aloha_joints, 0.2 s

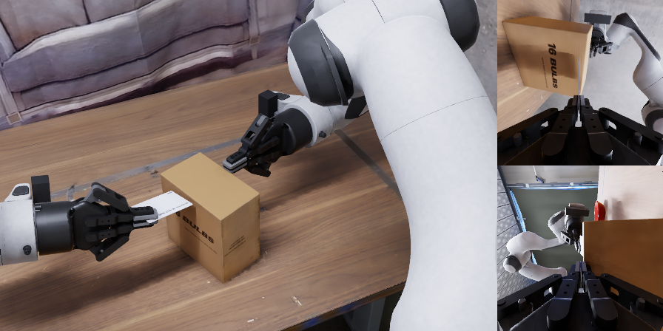R joints 0 52 -26 -93 72 55 -108, 520 -198 159, -31 95 1, -2 0 -100, 1. L joints 6 27 -10 -128 -80 99 10, 458 -19 161, -13 -98 -13, 14 -15 98, 3. Camera -221 134 806, 70 -34 -63, -43 -90 0
[0.112, 0.464, -0.171, -2.243, -1.398, 1.724, 0.178, 0.03, 0.005, 0.915, -0.455, -1.616, 1.249, 0.957, -1.881, 0.01]

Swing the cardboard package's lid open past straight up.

[0.112, 0.455, -0.177, -2.254, -1.403, 1.734, 0.182, 0.01, 0.009, 0.910, -0.453, -1.632, 1.255, 0.974, -1.903, 0.00]
